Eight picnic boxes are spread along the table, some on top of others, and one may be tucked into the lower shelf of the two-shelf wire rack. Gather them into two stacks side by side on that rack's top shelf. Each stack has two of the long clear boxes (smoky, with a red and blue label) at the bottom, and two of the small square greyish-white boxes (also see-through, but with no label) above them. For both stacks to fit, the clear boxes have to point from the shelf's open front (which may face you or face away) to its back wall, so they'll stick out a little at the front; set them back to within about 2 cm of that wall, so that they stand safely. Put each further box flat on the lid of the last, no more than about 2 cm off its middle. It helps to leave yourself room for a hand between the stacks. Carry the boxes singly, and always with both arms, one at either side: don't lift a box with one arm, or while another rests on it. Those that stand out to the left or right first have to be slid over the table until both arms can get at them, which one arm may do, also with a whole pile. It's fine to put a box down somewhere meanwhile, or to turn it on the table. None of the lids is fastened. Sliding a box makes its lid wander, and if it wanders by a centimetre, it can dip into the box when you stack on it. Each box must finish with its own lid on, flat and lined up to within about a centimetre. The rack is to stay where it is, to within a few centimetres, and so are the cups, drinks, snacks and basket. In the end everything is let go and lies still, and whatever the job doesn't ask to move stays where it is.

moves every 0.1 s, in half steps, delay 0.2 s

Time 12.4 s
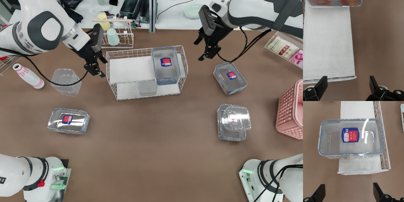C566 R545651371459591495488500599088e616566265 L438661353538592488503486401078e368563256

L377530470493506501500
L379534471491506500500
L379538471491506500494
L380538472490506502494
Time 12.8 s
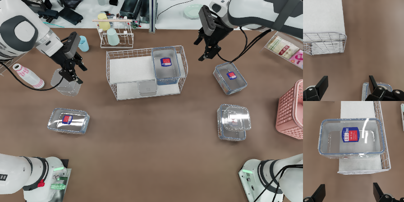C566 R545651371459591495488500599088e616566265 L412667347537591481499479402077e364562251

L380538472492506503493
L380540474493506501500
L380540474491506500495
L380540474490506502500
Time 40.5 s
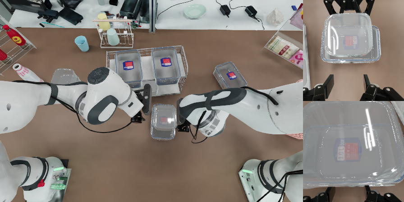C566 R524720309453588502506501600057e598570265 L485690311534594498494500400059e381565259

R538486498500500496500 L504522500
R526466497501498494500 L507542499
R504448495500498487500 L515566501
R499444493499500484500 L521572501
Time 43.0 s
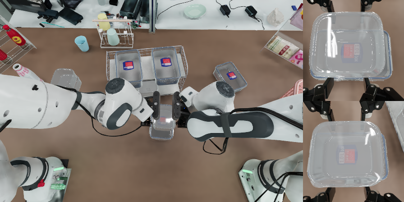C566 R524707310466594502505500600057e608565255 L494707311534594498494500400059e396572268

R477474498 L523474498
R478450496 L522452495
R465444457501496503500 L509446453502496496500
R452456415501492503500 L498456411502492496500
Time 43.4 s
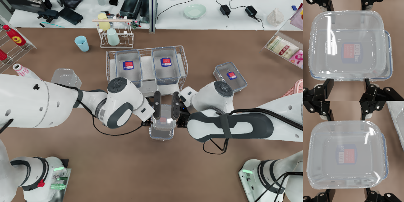C566 R524706310467594501506500600057e608565254 L494706312533594498494499400059e395571267

R440482379501494503500 L486482376502494496500
R440486379 L485486378503496495500
R440486379503498504500 L486484380503496495500
R439486376 L486484376503496495500
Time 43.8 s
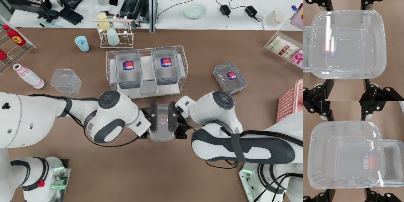C566 R519701293467595500502501600057e613564246 L489701293532595498497499400059e387566258

R443492382 L489490384
R444498389 L490496391
R455528428 L500524429
R463554460 L509550462
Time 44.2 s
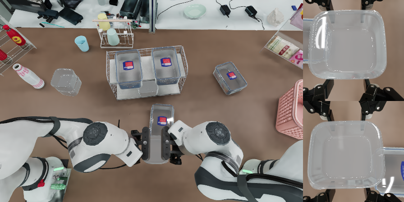C566 R511701268468595500501501600057e612564242 L482702268532595499499499400059e380564250

R474568494 L521564497
R478562500 L526560501
R479540501 L525538503
R478530500 L526528501
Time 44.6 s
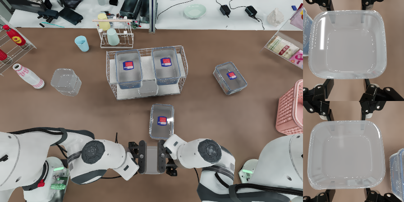C566 R509714260468595500501500600057e601567249 L479714260532595500499500400059e388566251

R479508499 L524508500
R478496500 L524496500
R478486500 L524486500
R478486500 L524486500
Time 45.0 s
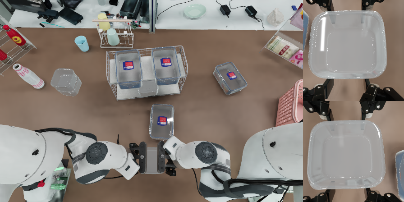C566 R509721260468595500501500600057e593570254 L479721260532595500499500400059e396570255

R478486500 L524486500
R478486500 L524486500
R478486500 L524486500
R478486500 L524486500
R478486500 L524486500
R478486500 L524486500
R478486500 L524486500
R478486500 L524486500
R478486500 L524486500
R479494499 L524494500
R479504499 L524502500
R479510499 L524508500
R478510500 L524510500
R478504500 L526504501
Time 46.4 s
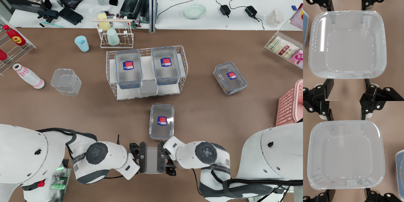C566 R509722260468595500501500600057e592571254 L479722260532595500499500400059e397570256

R478502500 L525502503
R487498500 L515498501
R496496500 L508496502
R504494500 L499494502
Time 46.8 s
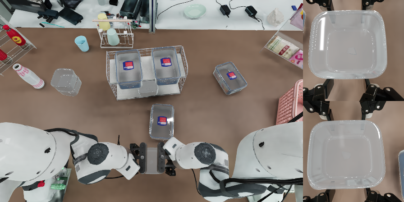C566 R509725260468595500501500600057e590572254 L479725260533595500499500400059e400572257

R512494499 L491496500
R516468499 L483472499
R518442500 L480450499
R511436501 L482432505
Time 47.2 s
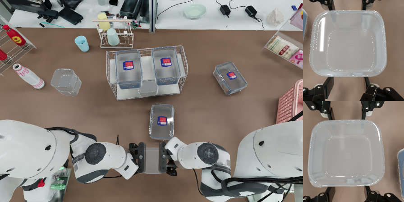C566 R510724260466594500501500600057e591571255 L478724260535594500499500400059e399571258

R507454503 L482450509
R512466497 L489480508
R521436501e565482349 L487460509
R543418527501500498506e591488304 L492448549499504502506
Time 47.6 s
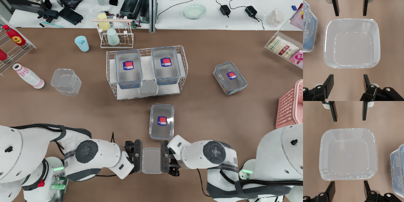C566 R511714260465594500501500600057e602567251 L475713262535594500499501400059e386566253

R555400542498500499506e611498289 L496434587497506501506e444484436
R565412573494500504512e599504339 L505440611496508500512e460490472
R567432601492502507507e570506405 L511462625496508498507
R568466619493502506513e528502478 L509482621499506502513
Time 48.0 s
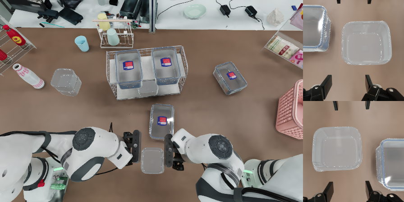C566 R517705268469595504504497600064e611565235 L474705273534594500498501400066e380564247

R567498620498504499507 L511480612497506501507
R552504609500504500513 L515484604497504501511
R547502602500504500507 L517496599499504502506
R528530580499502497509 L522526570500504500508
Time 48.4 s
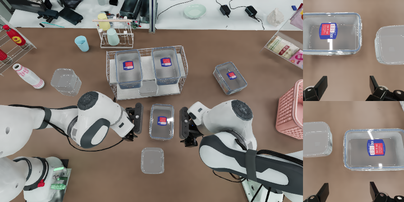C566 R530698292465594503507500600078e617565228 L476700298535594498494500400080e380564254

R512550563 L526540548
R492554531 L521546521
R490544515 L517538510
R492518503 L508516502
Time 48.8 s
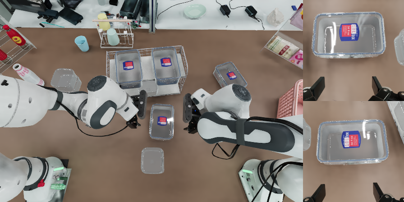C566 R535704307466594503508500600088e612564241 L480705312535594497492500400087e384567267

R498506499 L504504502
hold
hold
hold
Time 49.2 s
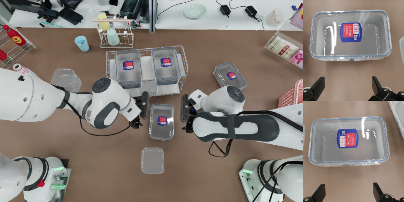C566 R534708308466594503508500600088e610564250 L482709313535594497492500400087e387570272

hold
hold
hold
hold
hold
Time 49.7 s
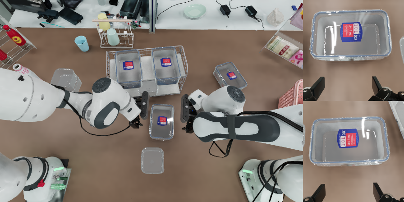C566 R534708308466594503508500600088e609564250 L482708313535594497492500400087e388570272

hold
R490522502 L510522498
R479546503 L520544496
R468570507 L534570498
R463576509 L538576500
R468560507 L532560502
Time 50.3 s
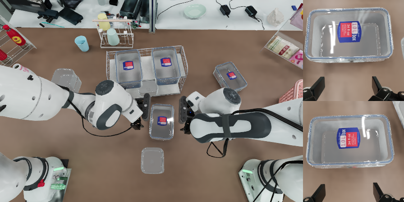C566 R532714308466594503508500600088e607566257 L484714312534594497492500400087e391572276

R475546506 L524544500
R482520505 L517520501
R481506502 L518508500
R481500502 L521500499
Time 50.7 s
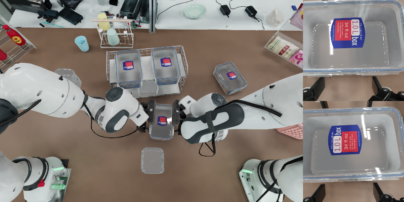C566 R526725309466594502508500600088e600573274 L490725311534594497492500400087e399580283

R481502502 L521502499
R483502503 L520504501
R479502503 L522502500
R478476500 L521476497
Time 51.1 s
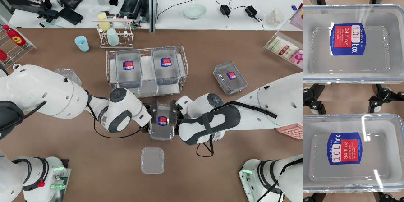C566 R523725309466594503508500600088e598574274 L493726311534594497492500400087e401581282

R479452499 L522452495
R480414486 L524414483
R480398473 L524396469
R481392466 L524392463
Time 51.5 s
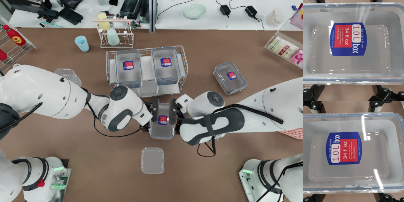C566 R523720309467595503508500600088e600571267 L493721311533594497492500400087e399578279

R481392469 L525392466
R483394470 L527394466
R482392467 L526392464
R482388474500498504500 L525388470500498496500
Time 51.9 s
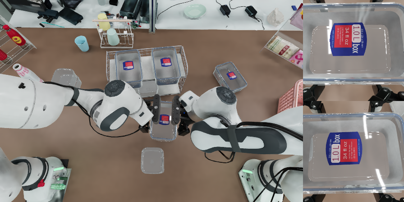C566 R524700303468595503508500600088e612564246 L493700305533594497492500400087e389569266

R483384485 L526386479
R485378517500492504500 L529378509502492496500
R489374546499488502500 L533376533502488496500
R490374568498484504500 L531376555499486497500
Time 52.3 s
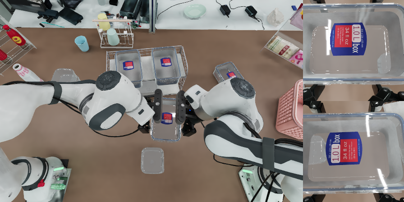C566 R525679299467594503507500600088e624564228 L494679301533594498494500400087e379564255

R488378572498486504500 L532382559499486497500
R484396585500486504500 L528400575500488496500
R480412597499488502500 L526416590500490496500
R477444618496492503500 L524444613500492496500
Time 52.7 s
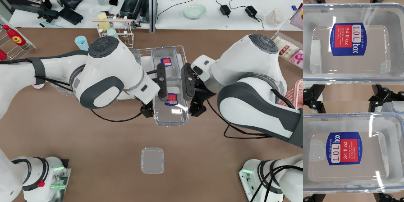C566 R527655313467594500497499600088e626564228 L497655312532595501504500400087e375563253

R479462623496494503500 L523464624499494497500
R476482626498494504500 L521484628
R473488627 L519492628500498496500
R472494620 L517496623
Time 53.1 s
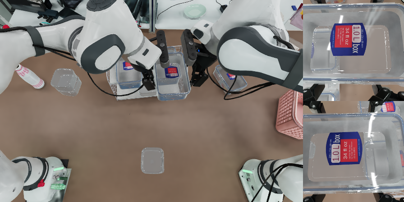C566 R527645338467594497491500600088e619563244 L497645335532595503509500400087e380565262

R474496611499496502500 L518496615502498496500
R476514584 L519514586
R476532560 L520532565
R476542526 L520542532
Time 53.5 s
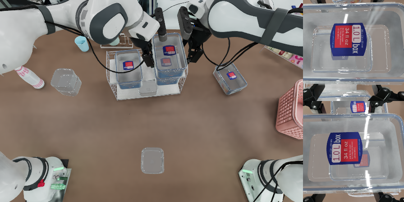C566 R527645363467594497490500599088e613566264 L496645360532595504511500401087e386570275

R477536511 L521534517
R478516496 L521514501
R478502496 L520502501
R478496496 L521494501
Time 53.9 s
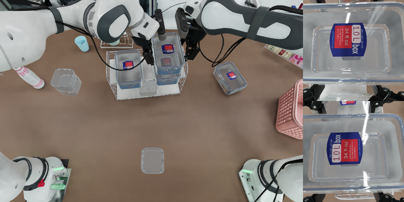C566 R526653370468595496489500599088e611569272 L496653366532595503511500401087e389574281

R478496496 L521494501
R478498496 L521496499
R478498496 L521496499
R478498496 L521496499
R478498496 L521496499
R478498496 L521496499
R478498496 L521496499
R478498496 L521496499
R478498496 L521496499
R478498496 L521496499
R477506493 L521504499
R477514493 L519514498
R477518493 L521518499
R478516496 L520516501
R478512496 L521510501
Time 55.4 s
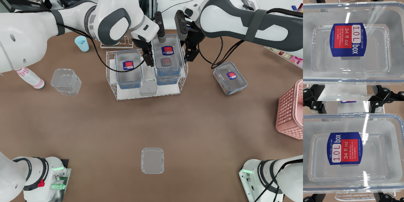C566 R526655369468595496489500599088e611569272 L496655366532595504511500401087e389574281

R478512496 L520510501
R486508498 L512504499
R495502497 L503502499
R503500499 L495502497
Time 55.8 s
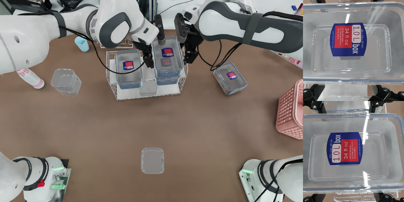C566 R526657369468595496489500599088e610569272 L496658366532595504511500401087e389574281

R511500501 L486500496
R516474503 L485480495
R517448501 L486460496
R536420504499498502500 L486438491
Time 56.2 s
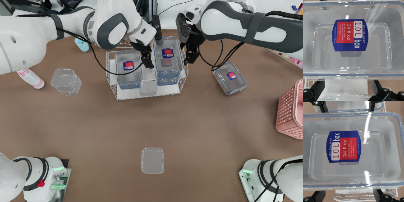C566 R528657369467594496489500599088e611569271 L494657366533594504511501401087e388573280

R554416508 L483428490
R591454519497494501500 L488444456498498499500
R613488523498492499500 L492464423
R627520527499492502500 L502498397498496499500
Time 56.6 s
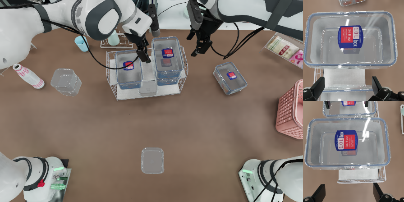C566 R537642371466594496488500599088e615567267 L491644364534594505512501401087e384570275

R623522525501492503500 L504512398501494498500
R617530520499490502500 L504532402
R616538522500490500500 L506542403501496498500
R614552525500492500500 L503554410
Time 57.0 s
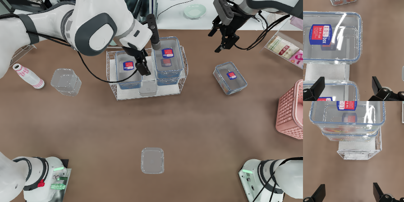C566 R564644376467594494482500598088e619566266 L491643344533594505514500401087e378565263

R611560524500494500500 L504562418501496498500
R605570526500492500500 L503576428
R603576525502492501500 L503582437
R601580526502494501500 L505590447501498498500
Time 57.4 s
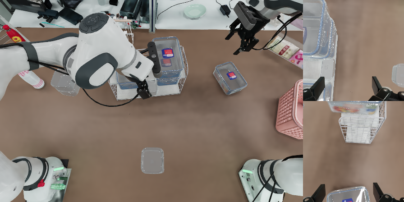C566 R588655380467594491476501597088e623567269 L491654325533594505517500401087e375563255

R600582523502494501500 L506592454
R597580524500492500500 L506596459501496498500
R597580524500492500500 L504598460
R601580526500494500500 L506596463
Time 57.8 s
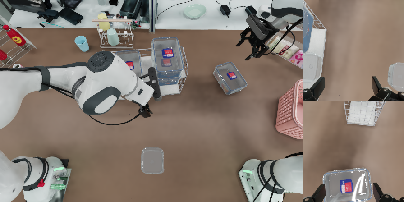C566 R609671384467594490471500596088e626569277 L492672314533594506518500402087e377564254

R601580526500494500500 L510596465
R591584523500494500500 L513588477
R578586522501494498500 L515580483
R547586513 L517564493
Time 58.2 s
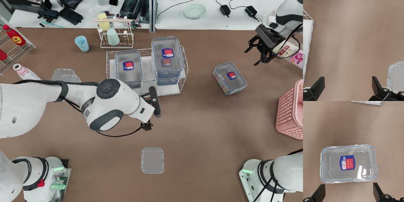C566 R630687388467594488467501594088e631575287 L492692306533594506519500402087e384566261

R522580506503496499500 L517556497
R499562502 L517542501
R494550499 L514534502
R495524502 L508518502
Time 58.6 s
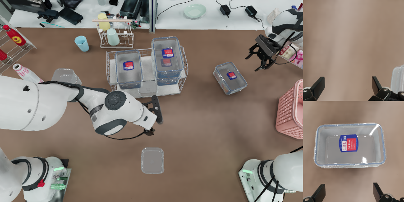C566 R639704390468594487464500593088e634581295 L495705304533594507519500402087e392570269

R496508503 L504506500
hold
hold
R500504500
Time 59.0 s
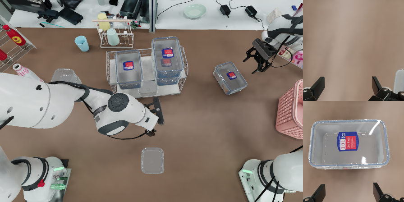C566 R638708390468594488464500593088e634583297 L496708305533594507519500402087e395572271

hold
hold
hold
hold
hold
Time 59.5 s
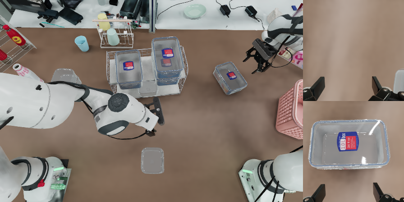C566 R638708389468594488464500593088e634583297 L496708305533594507519500402087e395572271

R491520496
R484540492
R475560488
R475564488
R475550488
R476538491
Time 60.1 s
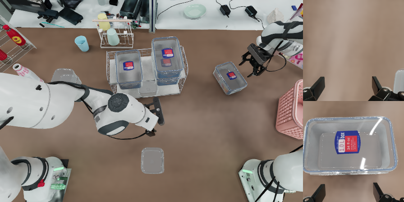C566 R635717388468594488464500593088e634585299 L496708305533594507519500402087e395572271

R473514492500498500500
R470502493500496500500
R451496488500486500500
R433498482500476500500
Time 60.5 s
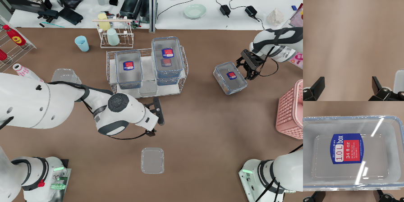C566 R630724386468594487463500593088e632586301 L496708305533594507519500402087e395572271

R420500473498470499500
R419498470498468499500
R421496462498468499500
R420496458501468498500
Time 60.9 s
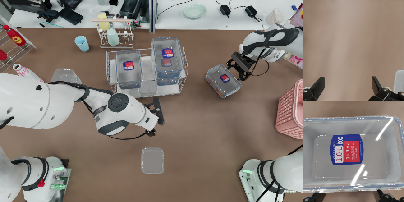C566 R615724382471594482447500585088e628585300 L496708305533594507519500402087e395572271

R426498451501468498500
R429500449501470498500
R435500440500482500500
R441498434500492500500
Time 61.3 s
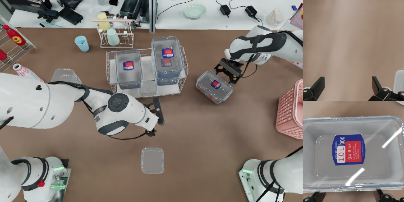C566 R599723373476594475428500570088e623583298 L496708305533594507519500402087e395572271

R443498429
R442498430
R440500430
R443498429
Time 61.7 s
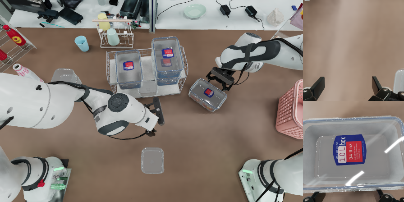C566 R586723360477594474424500565088e619579292 L496708305533594507519500402087e395572271

R446496428501508498500
R447498426501516498500
R448500424500524500500
R448500424502530501500
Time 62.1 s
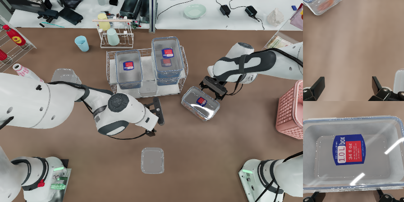C566 R574723346477594474427500568088e616574285 L496708305533594507519500402087e395572271

R443498429502532501500
R440498430501534498500
R433498435500534500500
R432498439502532501500
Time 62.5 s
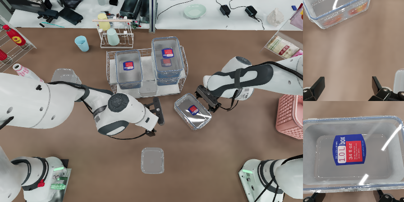C566 R563724331472594480443500582088e612571276 L496708305533594507519500402087e395572271

R431498445502532501500
R428498450501532498500
R437500461500526500500 L504522502
R446500470500522500500 L507544503
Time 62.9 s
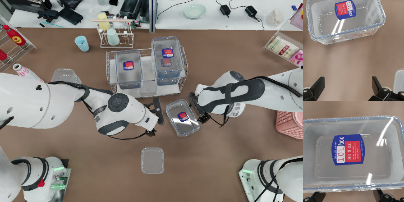C566 R548723319468594488464500593088e608569271 L496708305533594507519500402087e395573271

R464502483500516500500 L517570506
R468500487500512500500 L522574506
R498510495500506500500 L522558506
R523518502 L517542506
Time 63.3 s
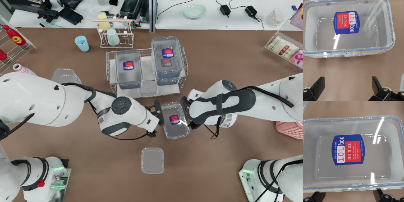C566 R539723314467594492478500598088e605570270 L498718305533594506519500402087e401577275

R526514506 L509516504
R507504503 L502504501
R493496497
R497498496 L497496501
